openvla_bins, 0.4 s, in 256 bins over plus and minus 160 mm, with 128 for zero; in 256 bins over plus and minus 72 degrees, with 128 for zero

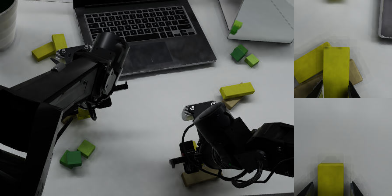R 102 117 788, -30 14 94, 93 -16 32, 41. L -142 7 789, -32 15 93, 91 -21 35, 27. Camera 708, 19 -54 -82

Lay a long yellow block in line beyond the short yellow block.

129 125 123 128 128 128 119 127 127 128 128 128 128 45
